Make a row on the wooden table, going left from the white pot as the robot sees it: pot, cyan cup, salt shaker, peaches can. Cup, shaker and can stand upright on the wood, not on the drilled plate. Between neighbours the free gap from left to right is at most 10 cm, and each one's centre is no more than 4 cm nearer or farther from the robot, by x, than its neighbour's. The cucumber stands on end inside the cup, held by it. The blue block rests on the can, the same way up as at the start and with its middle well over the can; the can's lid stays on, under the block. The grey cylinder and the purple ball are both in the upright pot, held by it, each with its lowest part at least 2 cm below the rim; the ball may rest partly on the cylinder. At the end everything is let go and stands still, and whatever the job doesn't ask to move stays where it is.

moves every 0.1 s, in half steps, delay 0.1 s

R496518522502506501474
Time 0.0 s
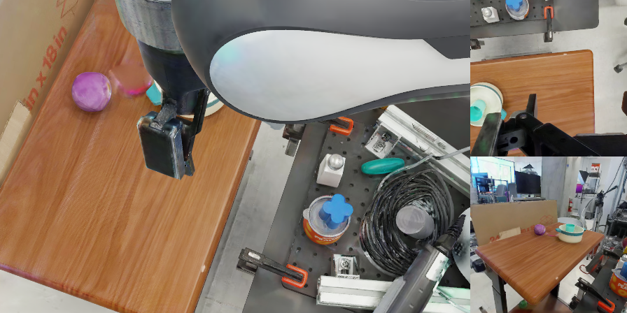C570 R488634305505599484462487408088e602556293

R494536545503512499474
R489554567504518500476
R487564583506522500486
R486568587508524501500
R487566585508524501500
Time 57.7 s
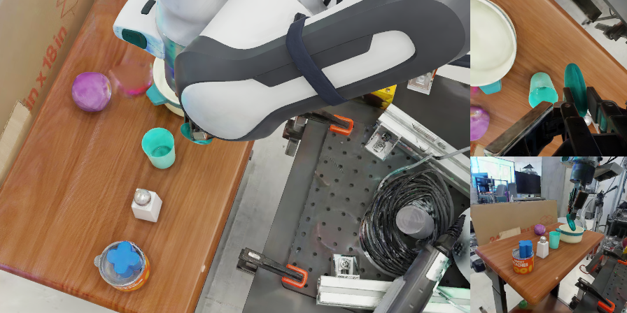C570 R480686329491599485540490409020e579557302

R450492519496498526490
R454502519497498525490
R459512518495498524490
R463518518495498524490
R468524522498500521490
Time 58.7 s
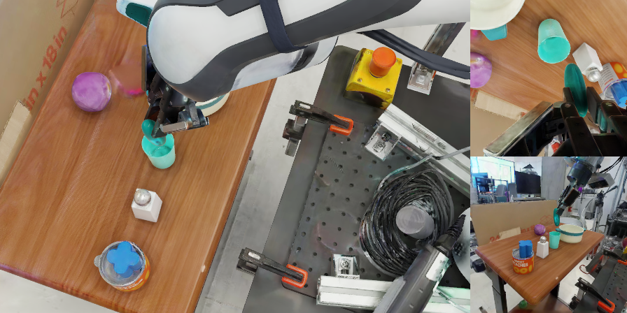C570 R467684328463589473547492412020e576558303

R499532525504502506490
R501528524506502502490
R502522522506504500490
R502520522507504498490
R504520523507504498490
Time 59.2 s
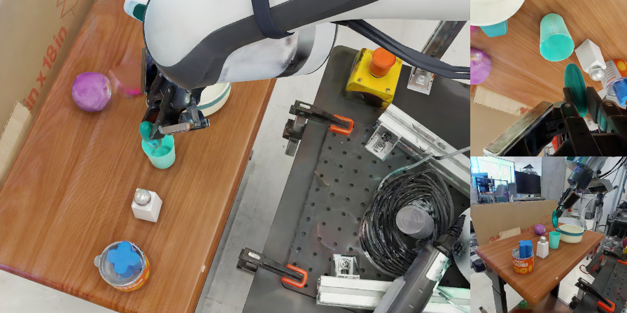C570 R466686328461588472548493412020e574558304

R504520523507504498490
R504520523507504498490
R504520523507504498490
R504520523507504498490
R504520519505502498490
R504518512
R504512506
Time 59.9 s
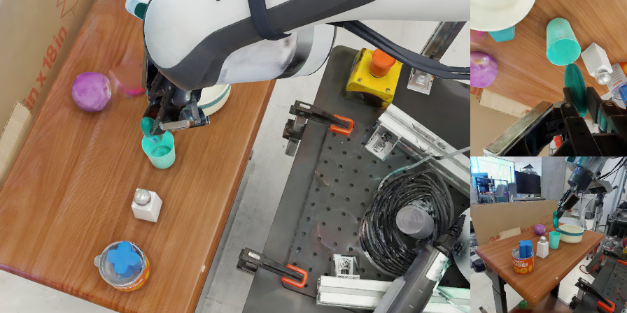C570 R467688331461588474546494412020e573559305

R500504504
hold
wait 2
R498520506
R497540507
R497538507
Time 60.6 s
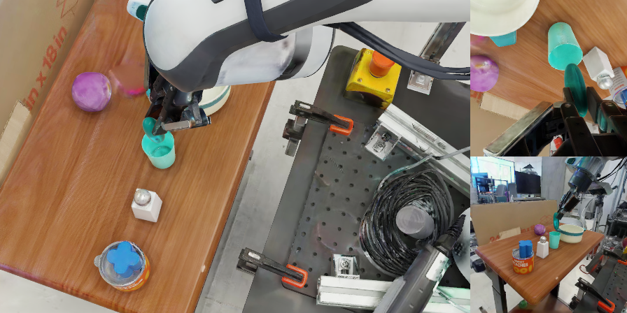C570 R467690331461589475547495412020e572559305

R496546505
R492544503
R490540503
R489528502
R489524500
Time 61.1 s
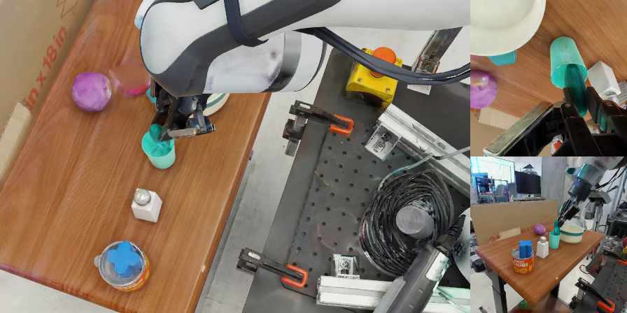C570 R468698332462589475547495412020e567561307

R487520499
R488518498
R488518498
R488518498
R488518498
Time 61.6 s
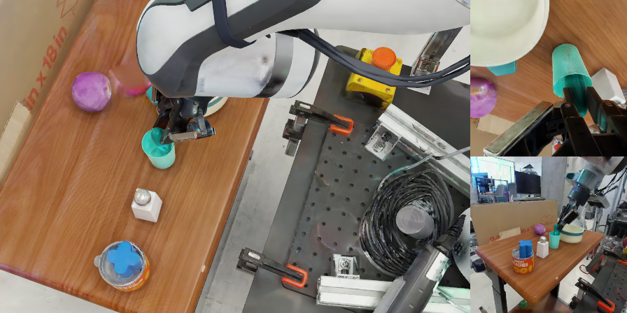C570 R468701332462589475547495412020e564562308

R488516498
R489510496
R489506496
R489502496499502502516
R489500496499502502516
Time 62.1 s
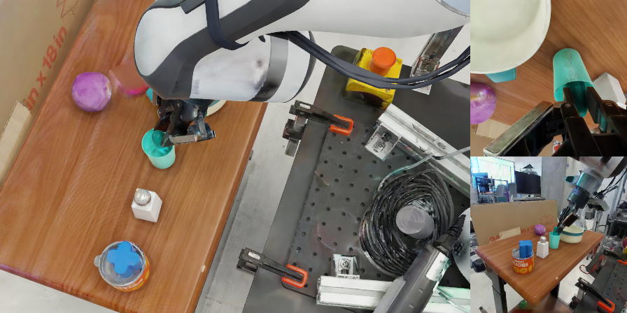C570 R468703332462589475547495412020e562563308

R489500496499502502516
R489500496499502502509
R491500496
R491500496
R491500496
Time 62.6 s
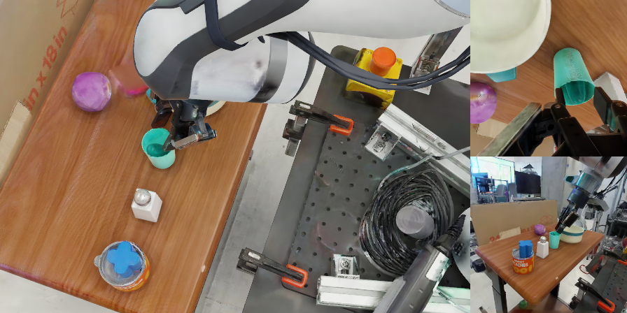C570 R468703332462589475546495411036e562563308

R491500496
R491500496
R493500497
R494502498
hold
hold
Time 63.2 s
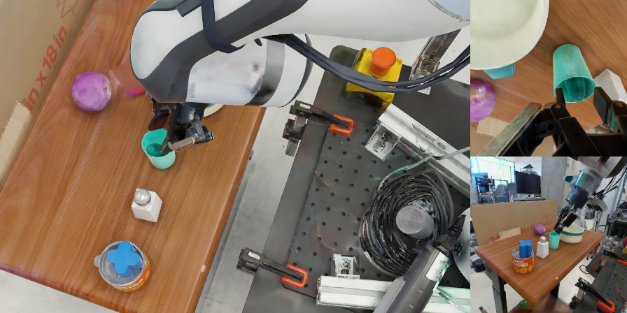C570 R467703332461589475546495411036e561563308

hold
R500500504
hold
hold
hold
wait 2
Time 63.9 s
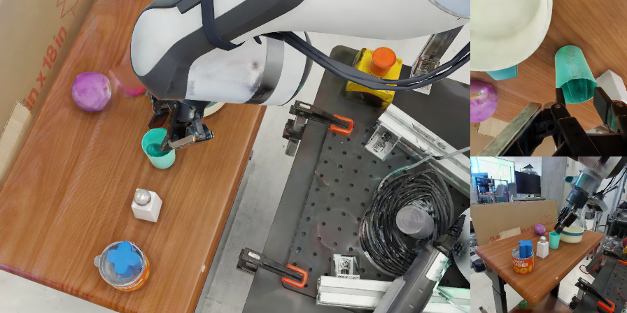C570 R467703332461589475546495411036e562563309

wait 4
R510478495501502496500
R523456492502504494500
R552450482505512482522
R580448471508518473522
R588458467508520473520
R601468462511522472511
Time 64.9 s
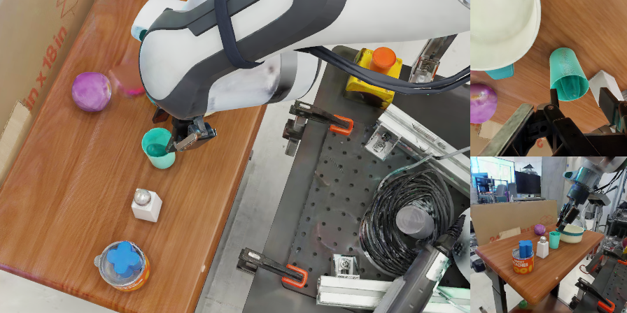C570 R472699330469593479541493409056e567561306

R609480463512524470500
R605488467511524472500
R607490466511526472500
R611490463512526470500
R604490465511524472500
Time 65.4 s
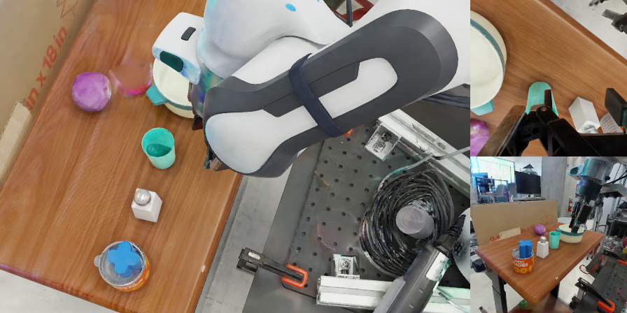C570 R487698325484598488529493404059e578557301

R608488464512524470500
R613488468512526468500
R606488474512524470500
R610488476512526468500
R612488477515526467500
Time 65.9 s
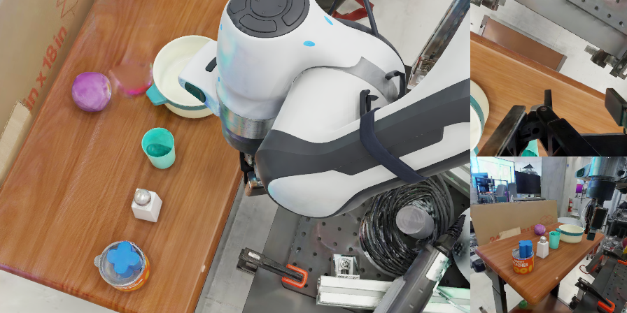C570 R502698318501600494516493401059e586556297

R604488480516524470500
R606488481516524470500
R610490480517526468500
R602490486518524470500
R604490486519524469500
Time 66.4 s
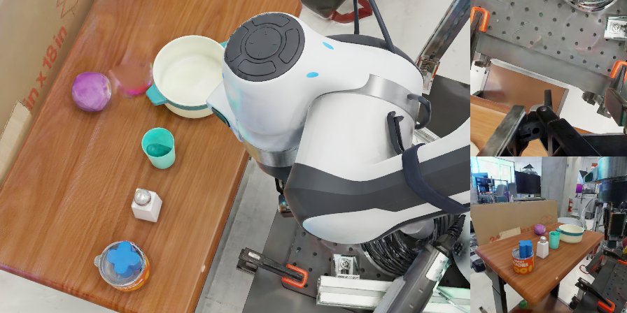C570 R516698313519598497504496400059e592556293

R608490486521524467500
R601490489520524471500
R603494488520524469500
R605496489521524467500
R597498492520522471500
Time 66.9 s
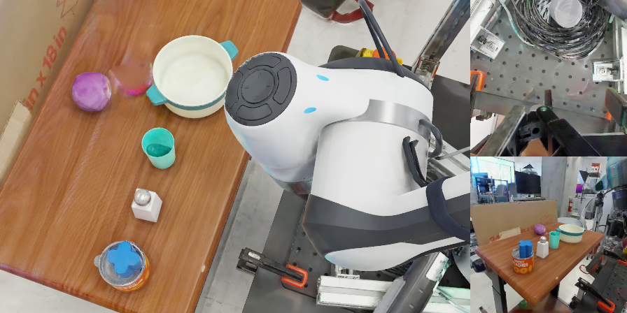C570 R534699307539592499490503401059e594556290

R587506497521520474500
R577510502520518476500
R569514505518518475500
R559514508517516479500
R548512510514512482500
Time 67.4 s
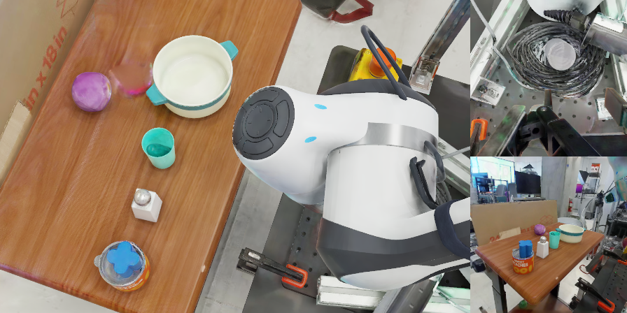C570 R545701304550586500482510402059e593556290

R539512511513510483500
R534510513512510485500
R532510512512508485500
R529510513512508485500
R529510513514508486500
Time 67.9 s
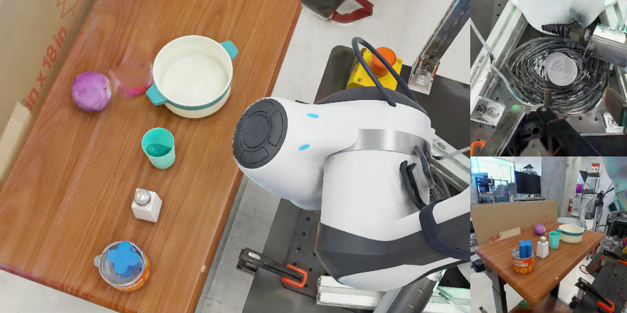C570 R550704304557582499478514404059e588556292

R525508514513508488500
R518504514512506490500
R511500515511504494500
R507498516510502495500
R507496516510502495500
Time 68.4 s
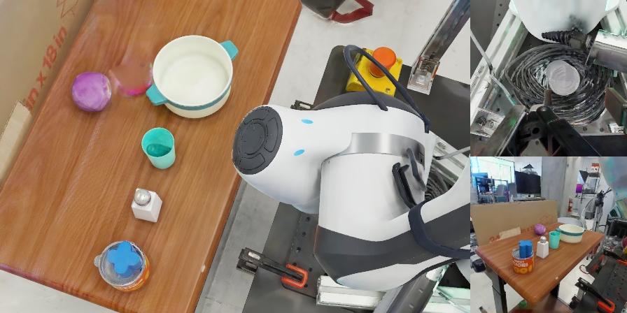C570 R552706303560580498476516404059e584556294

R507496516510502495500
R507494516510502495500
R507494516510502495500
R507494516510502495500
R509494516510502495500
R509494516510502495500
R508494512508502497500
R509494510508502497500
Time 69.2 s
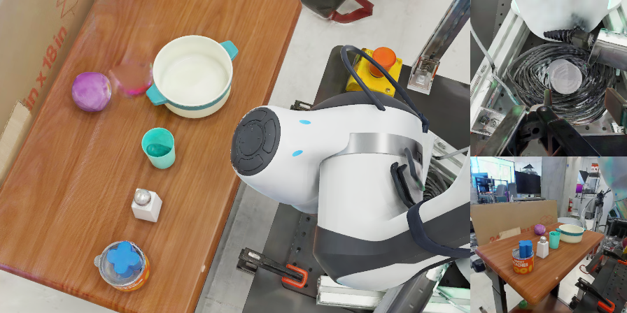C570 R552706304560580499476517404059e584556294

R507494509508502497500
R509494510508502497500
R507494509506502496500
R507494509506502496500
R507494509506502496500
R507494509506502496500
R507494509506502496500
R507494509506502496500
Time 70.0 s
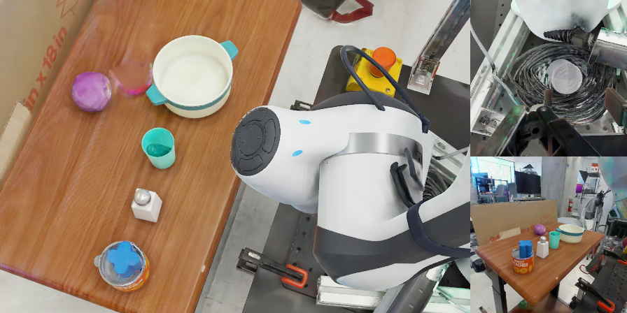C570 R552706304560580500476518405059e584556294

R506496507505500498500
R504498506
R503498503
hold
hold
